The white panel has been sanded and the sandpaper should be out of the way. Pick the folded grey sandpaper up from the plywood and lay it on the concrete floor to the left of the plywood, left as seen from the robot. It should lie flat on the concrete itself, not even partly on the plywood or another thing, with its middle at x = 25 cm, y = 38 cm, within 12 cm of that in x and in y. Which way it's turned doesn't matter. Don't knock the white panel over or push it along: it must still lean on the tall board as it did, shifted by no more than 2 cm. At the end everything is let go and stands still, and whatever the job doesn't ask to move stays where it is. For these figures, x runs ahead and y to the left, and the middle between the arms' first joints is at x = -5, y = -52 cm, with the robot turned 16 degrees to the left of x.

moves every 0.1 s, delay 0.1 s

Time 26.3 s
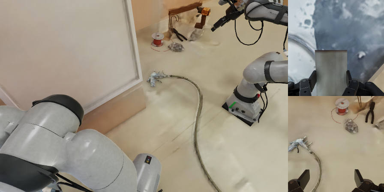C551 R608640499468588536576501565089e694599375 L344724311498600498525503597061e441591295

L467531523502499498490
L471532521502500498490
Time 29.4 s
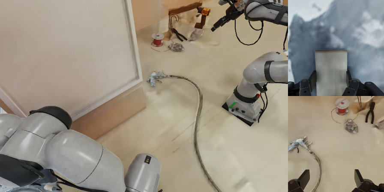C551 R608640499468588536576501565089e694599375 L329741321500600500525500597061e426609301

L503499499
L503500499
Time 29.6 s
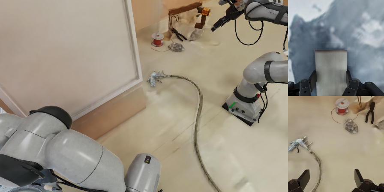C551 R608640499468588536576501565089e694599375 L329741321500600500525500597061e427609301

L503500499
L503500499
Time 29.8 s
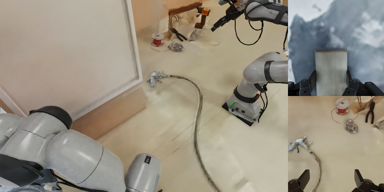C551 R608640499468588536576501565089e694599375 L329741321501600500525500597061e427609301

hold
hold
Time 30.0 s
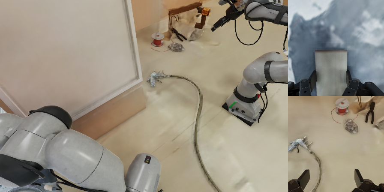C551 R608640499468588536576501565089e694599375 L330741321501600500525500597061e427609301

hold
hold
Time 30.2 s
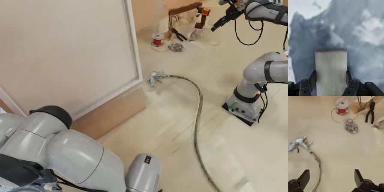C551 R608640499468588536576501565089e694599375 L330741321501600500524500597061e427609301

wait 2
L498505500
L499508500
L498508500
L498508501
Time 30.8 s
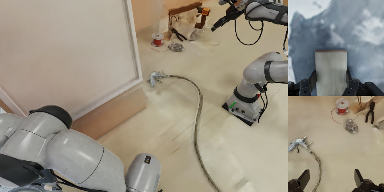C551 R608640499468588536576501565089e694599375 L330741320501600500524500597061e427608301

L497506501500500501528
L496506501500500501528
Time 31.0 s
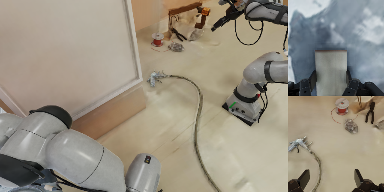C551 R608640499468588536576501565089e694599375 L331742320501600500524500597061e427608301

L496505501500500501528
L497505501500500501520
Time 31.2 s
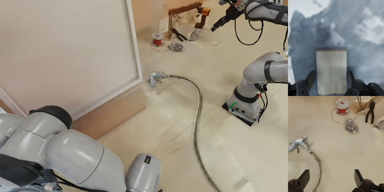C551 R608640499468588536576501565089e694599375 L330742320501600500524500597083e427608301

L497505501500500501507
L497505501
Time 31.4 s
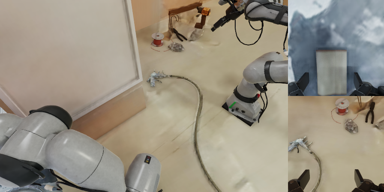C551 R608640499468588536576501565089e694599375 L330742320500600500524500597090e427608301

L498505501
L498504501
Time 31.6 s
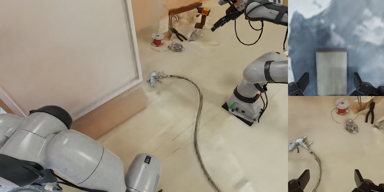C551 R608640499468588536576501565089e694599375 L330742320500600500524500597090e427609301

L498502501
L498500501
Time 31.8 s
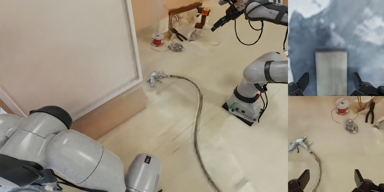C551 R608640499468588536576501565089e694599375 L330743320500600500524500597090e427609301

L498499501
L498499501
